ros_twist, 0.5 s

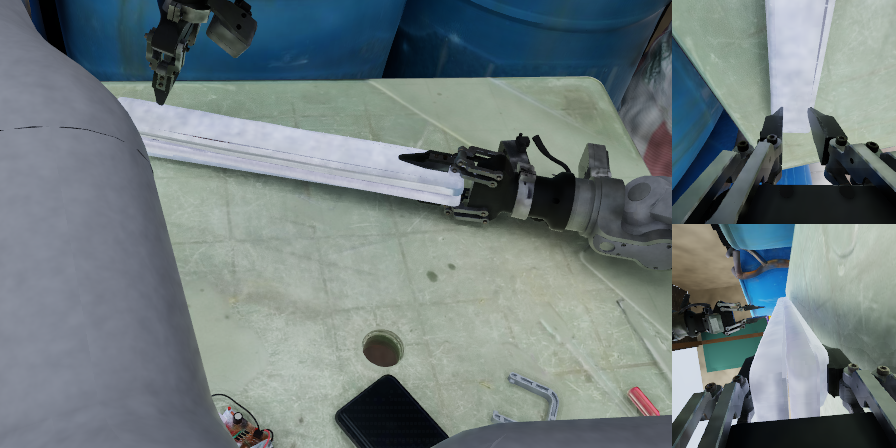R 581 -42 51, 30 95 -8, -3 -8 -100, 46. L 667 237 94, 6 16 -98, -95 30 0, 24. Camera 0 197 700, 60 -18 -78, -11 -98 14

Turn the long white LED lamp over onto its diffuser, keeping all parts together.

right_twist: {linear: {x: 0.000, y: 0.000, z: 0.003}, angular: {x: 0.00, y: 0.00, z: 0.00}}
right_gripper: {position: 0.061}
left_twist: {linear: {x: 0.001, y: 0.000, z: -0.032}, angular: {x: 0.00, y: 0.00, z: 0.00}}
left_gripper: {position: 0.024}
